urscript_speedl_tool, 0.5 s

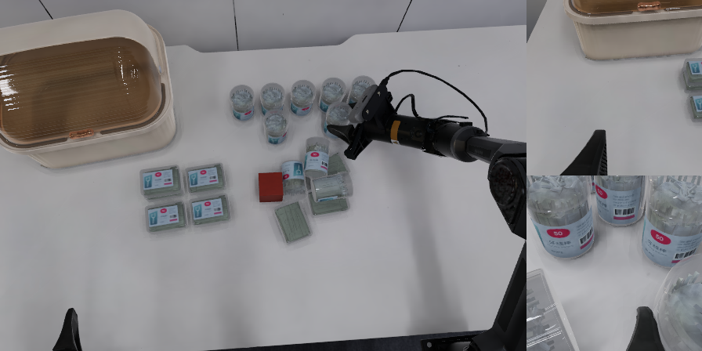R 164 794 420, -69 56 45, 54 0 84, 50. L -298 559 -1, -16 53 84, 99 3 17, 99. Camera 845, 0 94 34, 100 0 0

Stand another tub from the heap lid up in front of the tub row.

speedl(in_tool([0.012, -0.003, -0.009, -0.01, 0.01, 0.01]), a=5) # right
rq_move(141) # right
speedl(in_tool([0.000, 0.000, 0.000, 0.00, 0.00, 0.00]), a=5) # left
rq_move(0) # left
